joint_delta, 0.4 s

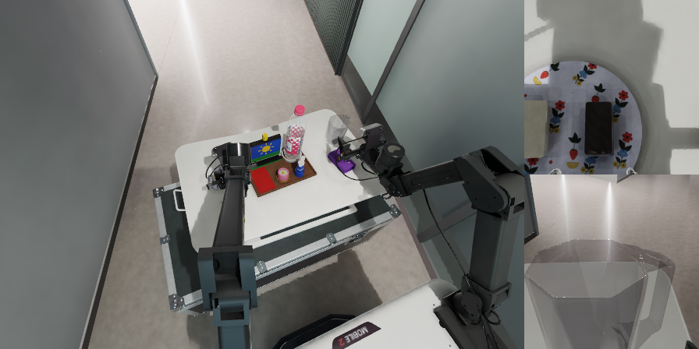R joints -1 125 60 62 -1 0, 571 -305 94, 100 0 -10, 0 -100 0, 87. L joints -19 138 118 -31 -17 -20, 597 153 55, 64 8 -77, 13 -99 0, 30. Camera 142 209 709, 52 -20 -83, -37 -93 0

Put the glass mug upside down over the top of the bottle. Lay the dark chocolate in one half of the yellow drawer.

R506579572510509499501 L507543542502504505499
